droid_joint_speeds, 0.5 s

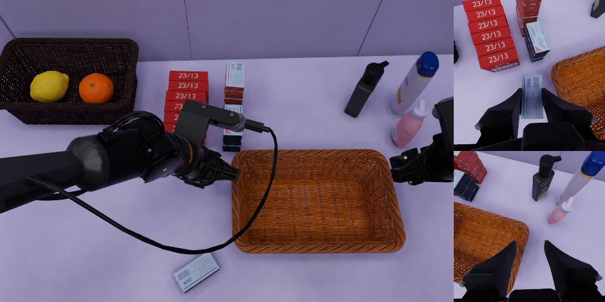R joints -17 81 -37 34 27 -64, 308 -337 136, 48 15 -86, 30 -95 0, 53. L joints -45 110 -64 15 25 -39, 320 24 95, 35 -17 -92, -35 -94 4, 35. Camera 32 -19 685, 47 -1 -88, -1 -100 0

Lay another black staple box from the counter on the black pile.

[0.00, 0.00, 0.00, 0.00, 0.00, 0.00, 0.46, -0.01, 0.59, -1.05, 0.29, 0.46, -0.49, 0.68]
